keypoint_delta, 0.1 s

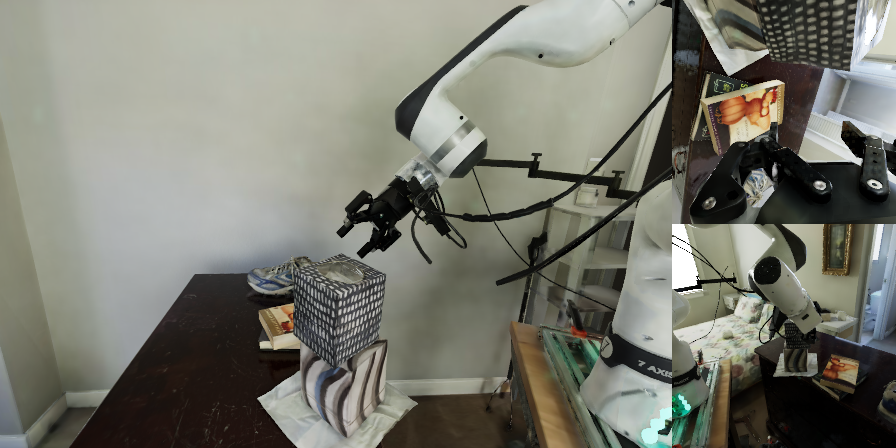R 41 221 628, -69 70 -19, -62 -71 -34, 73. Camera 477, 1 27 96, 100 -5 0

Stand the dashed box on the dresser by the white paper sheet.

R488467470540517517517536500
